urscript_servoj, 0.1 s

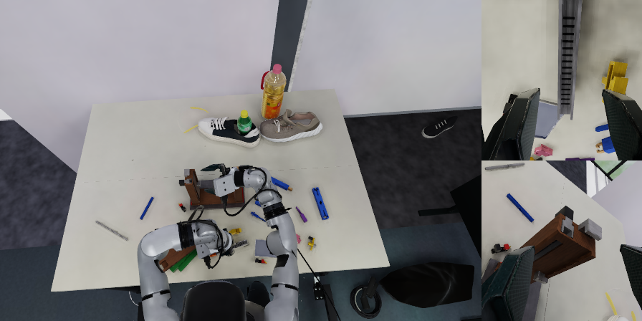R joints -84 -27 35 55 19 -19 67, 394 45 246, 16 92 -36, 76 12 64, 60. L joints -94 32 -80 -4 75 -73 -16, 231 -16 70, 7 -21 -98, 97 25 1, 45. Camera 36 -40 1035, 47 -3 -88, -5 -100 1
servoj([-1.4662, -0.4736, 0.6103, 0.9591, 0.3347, -0.3300, 1.1665]) # right
rq_move(68) # right
servoj([-1.6362, 0.5606, -1.3907, -0.0688, 1.3172, -1.2661, -0.2752]) # left
rq_move(116) # left

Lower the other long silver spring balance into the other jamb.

rq_move(67) # right
servoj([-1.6346, 0.5579, -1.3975, -0.0664, 1.3260, -1.2643, -0.2646]) # left
rq_move(119) # left
